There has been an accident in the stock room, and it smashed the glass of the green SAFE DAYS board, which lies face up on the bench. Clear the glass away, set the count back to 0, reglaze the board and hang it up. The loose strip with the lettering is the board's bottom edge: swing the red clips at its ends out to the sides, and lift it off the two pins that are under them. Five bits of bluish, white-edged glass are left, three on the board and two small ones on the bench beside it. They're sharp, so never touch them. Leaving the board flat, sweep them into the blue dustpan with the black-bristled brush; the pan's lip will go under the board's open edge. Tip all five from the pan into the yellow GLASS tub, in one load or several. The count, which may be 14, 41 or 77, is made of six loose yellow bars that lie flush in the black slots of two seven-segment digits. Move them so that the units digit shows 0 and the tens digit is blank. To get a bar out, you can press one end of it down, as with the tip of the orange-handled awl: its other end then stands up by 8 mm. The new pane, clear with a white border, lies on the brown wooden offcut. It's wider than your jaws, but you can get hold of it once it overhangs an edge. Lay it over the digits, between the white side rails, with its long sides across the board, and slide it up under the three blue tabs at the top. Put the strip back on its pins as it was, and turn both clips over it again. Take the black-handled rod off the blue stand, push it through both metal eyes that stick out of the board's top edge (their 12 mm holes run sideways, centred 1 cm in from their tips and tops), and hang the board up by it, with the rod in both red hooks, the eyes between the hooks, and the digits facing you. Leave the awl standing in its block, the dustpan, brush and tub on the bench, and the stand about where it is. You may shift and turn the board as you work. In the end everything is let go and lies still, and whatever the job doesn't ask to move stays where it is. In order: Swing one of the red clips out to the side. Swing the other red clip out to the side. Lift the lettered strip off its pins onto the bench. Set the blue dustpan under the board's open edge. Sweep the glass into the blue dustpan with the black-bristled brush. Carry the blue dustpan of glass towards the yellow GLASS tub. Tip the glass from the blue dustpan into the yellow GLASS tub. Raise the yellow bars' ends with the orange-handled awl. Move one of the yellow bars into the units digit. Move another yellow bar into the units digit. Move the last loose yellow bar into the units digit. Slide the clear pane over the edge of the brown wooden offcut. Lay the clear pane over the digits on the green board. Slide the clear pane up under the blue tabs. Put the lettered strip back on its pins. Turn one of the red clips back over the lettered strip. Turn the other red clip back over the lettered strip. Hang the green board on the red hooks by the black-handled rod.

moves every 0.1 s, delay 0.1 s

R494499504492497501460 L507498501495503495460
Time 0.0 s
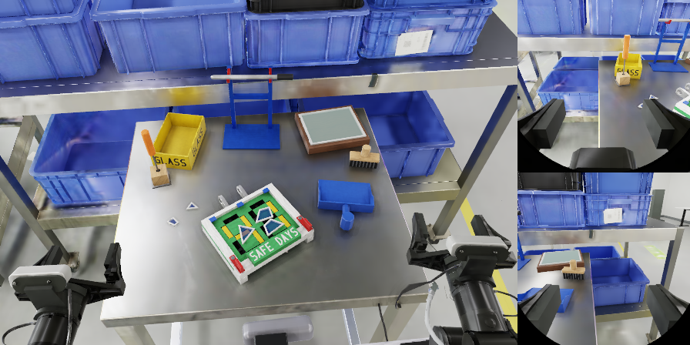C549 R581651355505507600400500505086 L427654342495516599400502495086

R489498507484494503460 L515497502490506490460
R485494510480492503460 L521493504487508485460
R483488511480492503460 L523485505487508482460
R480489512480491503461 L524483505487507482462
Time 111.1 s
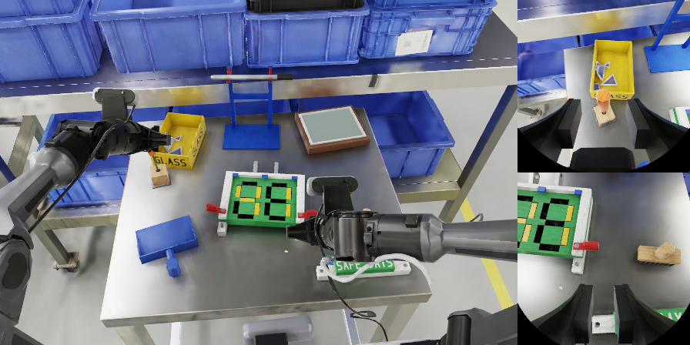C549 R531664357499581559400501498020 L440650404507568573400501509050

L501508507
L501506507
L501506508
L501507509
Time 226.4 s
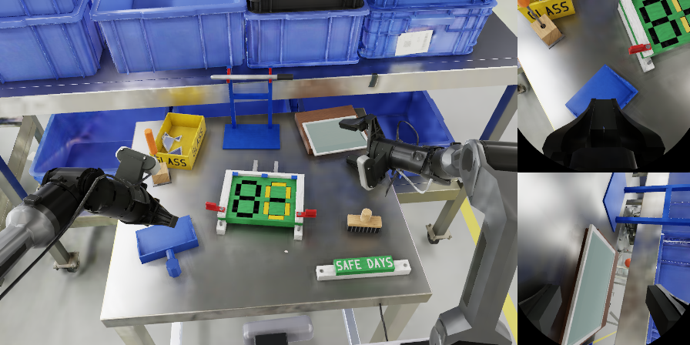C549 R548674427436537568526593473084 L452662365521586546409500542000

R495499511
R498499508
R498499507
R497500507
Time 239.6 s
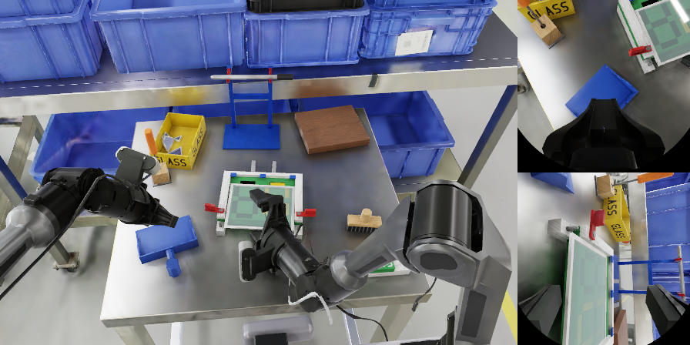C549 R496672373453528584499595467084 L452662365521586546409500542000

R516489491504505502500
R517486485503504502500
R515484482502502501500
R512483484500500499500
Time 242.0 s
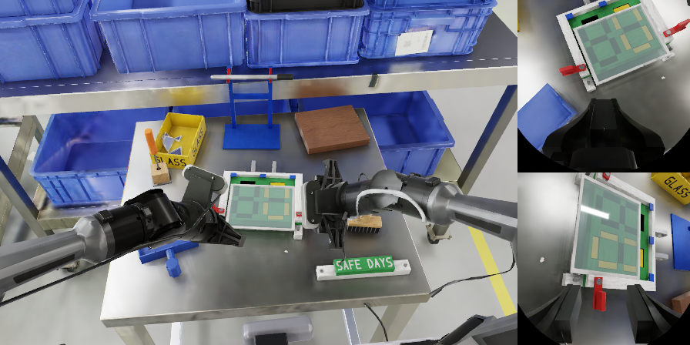C549 R524669371451577541502548412044 L484665359525582552410499544000

R515506477483498499500 L528497498505501499500
R517505472482498499500 L524500499505500499500
R521505466479498499500 L524503500505500500500
R521505465479498499500 L523503501506501500500
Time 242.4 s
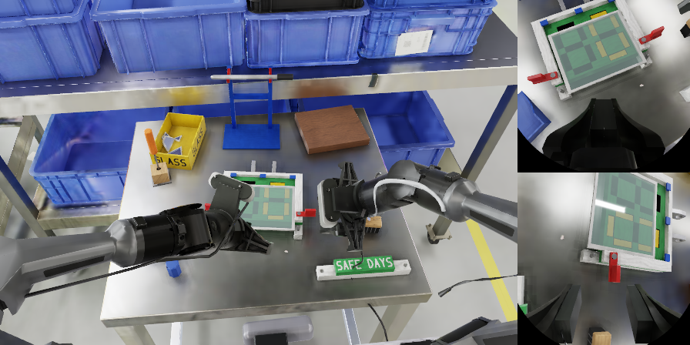C549 R531670368454583533504538408044 L493667358526580554410499544000

R521505461477498499500 L513508504505501501500
R522504457476499499500 L503514508503500501500
R519503458476499500500 L498515508
R518502455476499500500 L497518506501499501500
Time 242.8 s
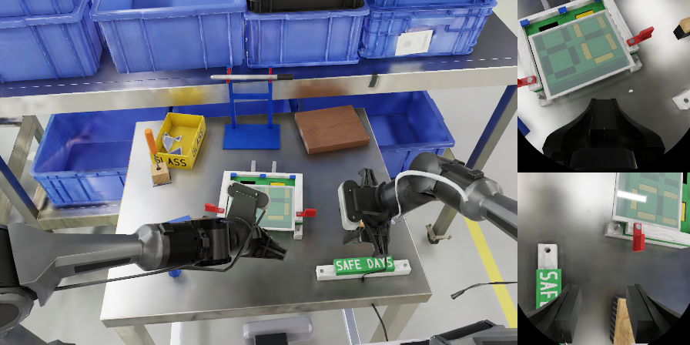C549 R541670360459589521504524403044 L499672358527579555410500543000

R515501455476499501500 L496518505500499501500
R512501456477499501500 L496516505
R508500460479499502500 L496512504501500501500
R502506469482498501500 L494506504
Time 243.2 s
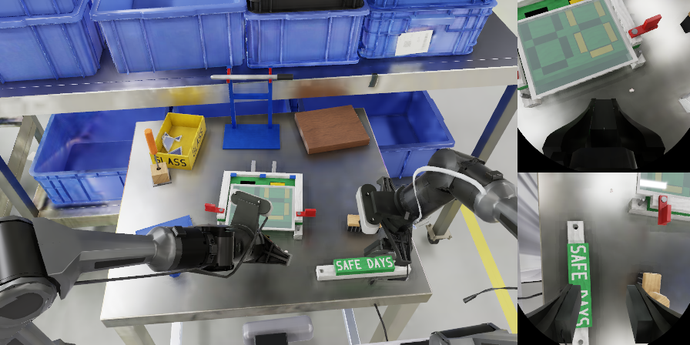C549 R549670353463592511502512401044 L501678359527580553409503542000

R497511476485497501500 L493501504502500502500
R494513479487497501500 L492498504503500503500
R493515479487497501500 L491497505503500503500
R492514479487497502500 L491496504503500503500
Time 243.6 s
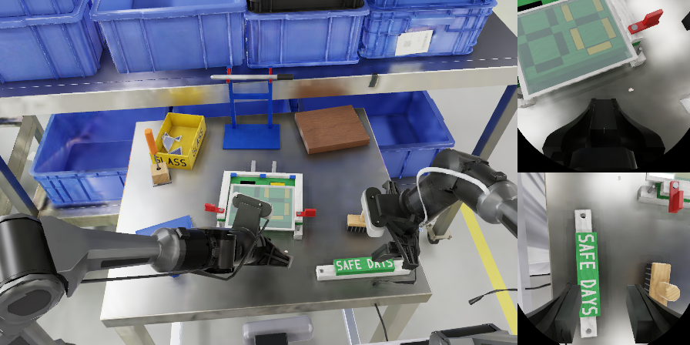C549 R552671352467594509503510401044 L501680359528580553409504542000

R492514480487497501500 L491496504503500503500
R493514480487497501500 L492497504503500503500
R494516480487497500500 L493497503
R494516480488497500500 L495497502
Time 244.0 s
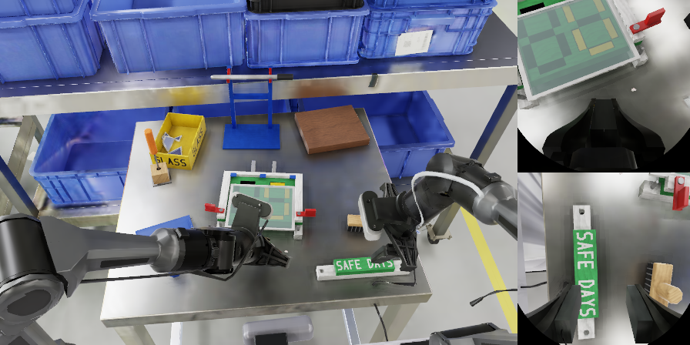C549 R552673352469595509504511401044 L500680359527580554410501543000

R494514479487497501500 L497497501
R493511478487498502500 L498499501
R493509478486498502500
R493509478486498502500
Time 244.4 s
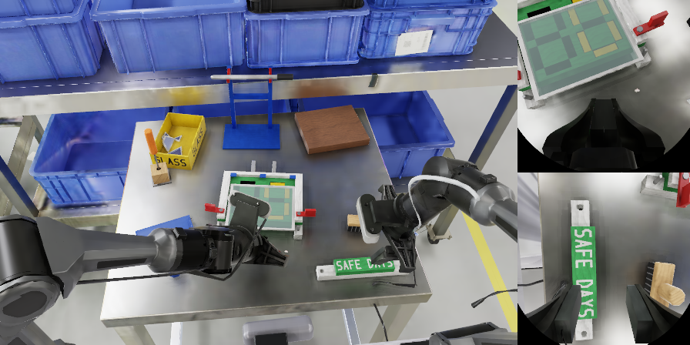C549 R552674353471595510505512401044 L499679360526580555409500542000

R493509478486498503500
R493508478486498503500
R493506480488498503500
R495503483491498502500
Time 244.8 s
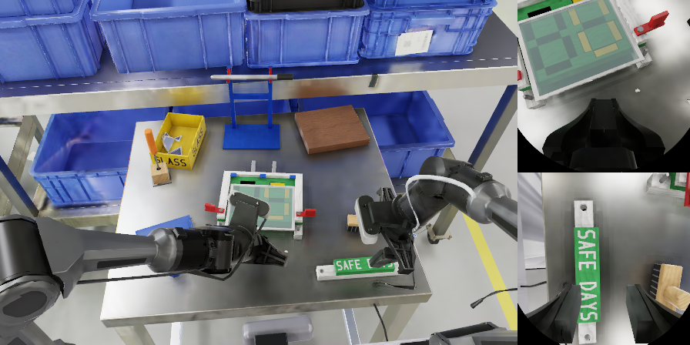C549 R552676351471595506505507400044 L499679360526580555409500542000

R497502487494498501500
R498501491496499501500
R499501495
R500501497
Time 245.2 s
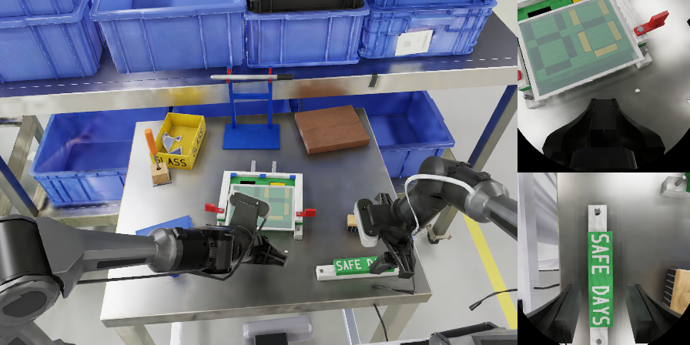C549 R551676348470595500506502400044 L499679360526580555409500542000

hold
hold
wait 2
R499505501501500500500 L504504506499500499500
R497511503 L508508511499501499500
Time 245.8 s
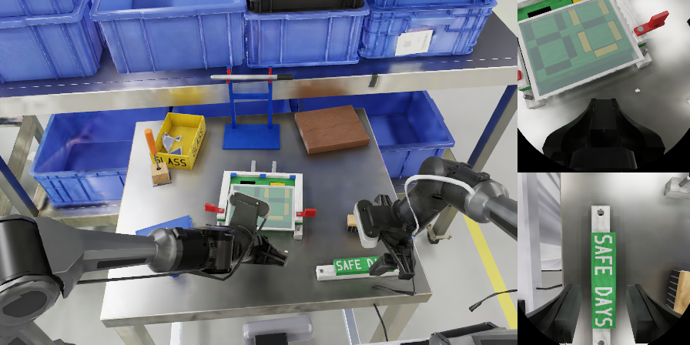C549 R551676347469595499507501400044 L499679360526580555409500542000

R496514503 L509508515
R496513504 L512504517499501497500
R498508504 L511499518500502497500
R499503504 L510496517500502497500
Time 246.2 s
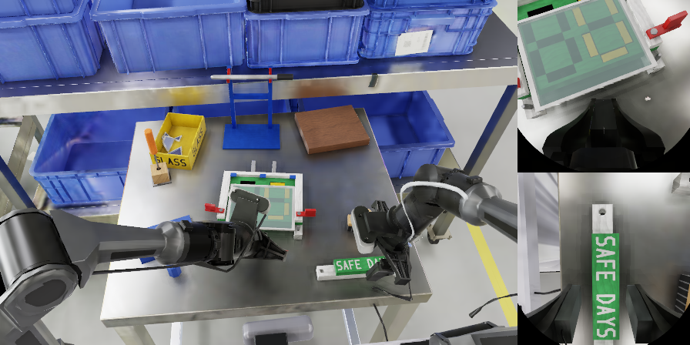C549 R550681347469595498506500400044 L499683364524581554409500541000

R500501504 L509496514
R500500504 L508495511500501498500
R500500504 L507494511
R500500504 L507494510
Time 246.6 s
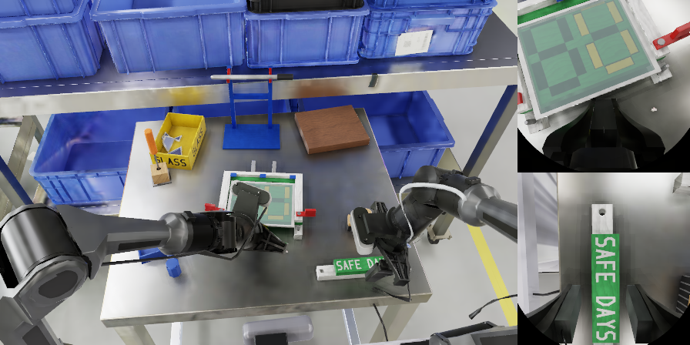C549 R550681347469595498506500400044 L499683368524581553409499543000

R500500503 L506493510501500498500
R500500502 L506493510
L506493508
L506494506
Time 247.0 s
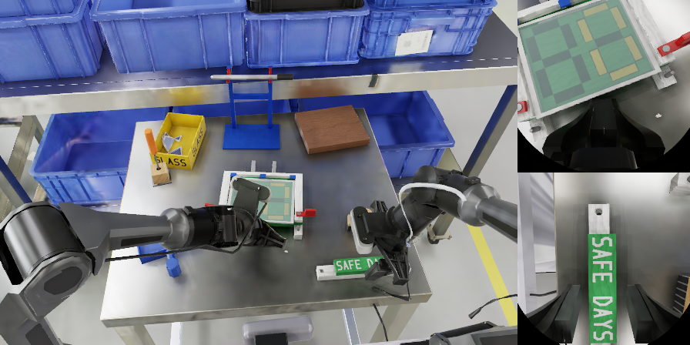C549 R550681348469595499506501400044 L499683370524581553410498543000

L507494504
L507494503
L507494503
L507494503
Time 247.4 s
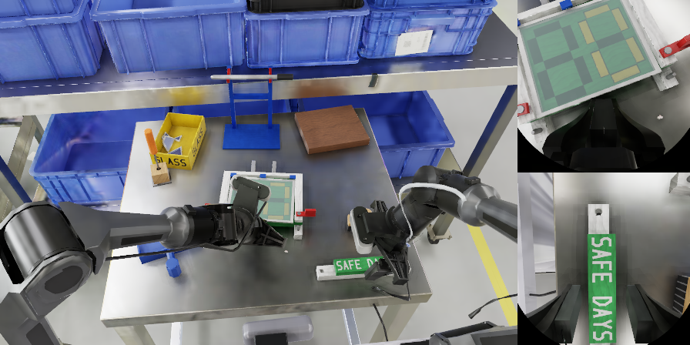C549 R550681348469595499506501400044 L499683371524581553409498542000

L506495503
L505495503
L504496502
L504497501
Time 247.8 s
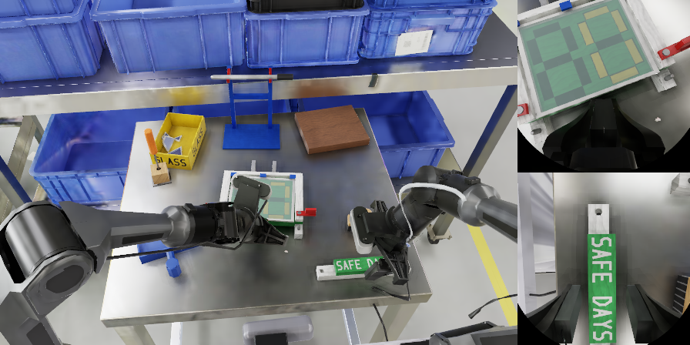C549 R550681348469595499506501400044 L499682371524581553409499542000

L503497501
L503497501
L502498501
hold
hold
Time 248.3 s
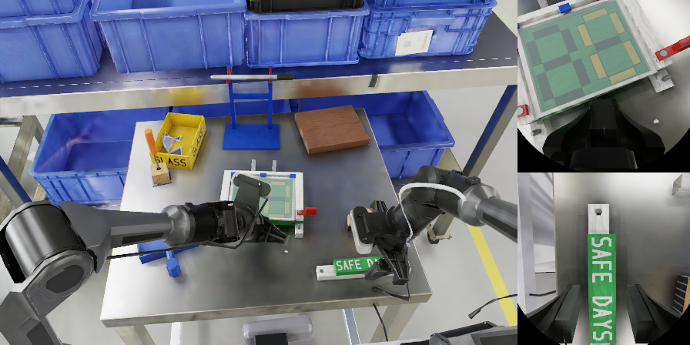C549 R550681348469595499506501400044 L500682371525581554409500542000

hold
hold
R500500500499500500460
R500500500499500500460
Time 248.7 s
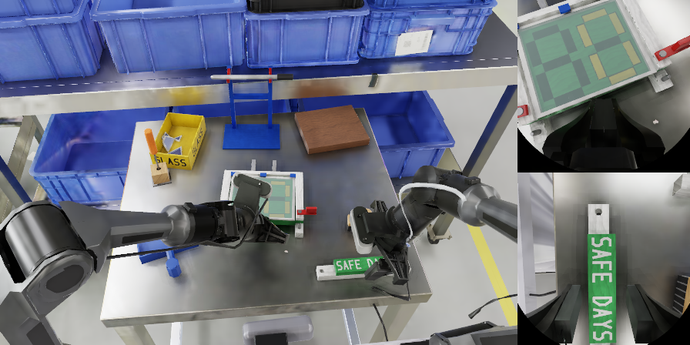C549 R550681348469595499506501400037 L500682371525581554409500542000

R500500500500500500471
R500500500500500500473
R500500500500500500473
R500500500500500500473
L497498488499499502500
L494497476498498504500
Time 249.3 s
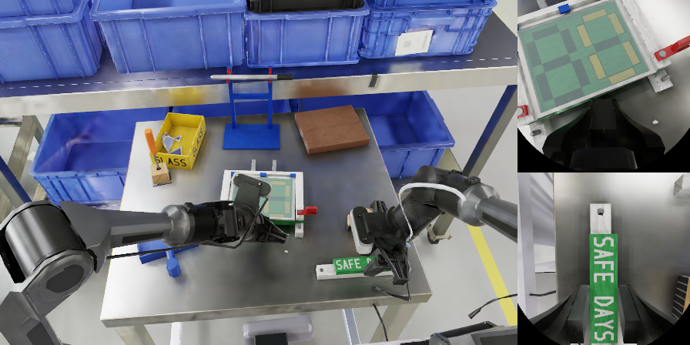C549 R550681348469595499506501400028 L500681371525580554409500542000

R500484501502500501490 L493478476498498503500
R500469503505500503490 L492465479498498502500
R496459504508500505490 L478472492496497503500
R493456505509501506490 L468482502494495503500
